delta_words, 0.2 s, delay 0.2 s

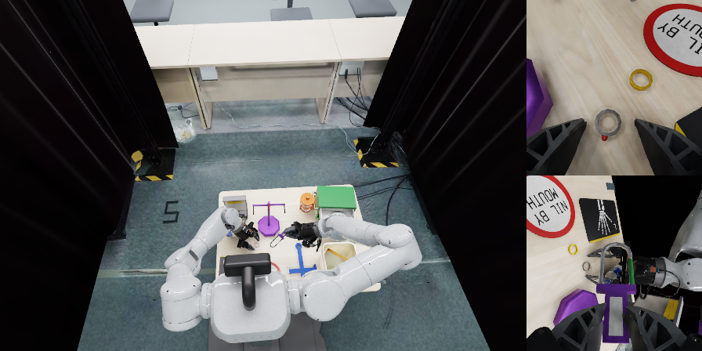R 89 1214 494, -81 57 11, -54 -81 21, 22. L -65 1402 508, 51 82 -26, -45 0 -89, 47. Camera 1414, -1 83 56, 100 2 0

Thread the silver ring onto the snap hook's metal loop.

R right 0 tipaway 0 close 22 L right 1 tipaway 0 close 47
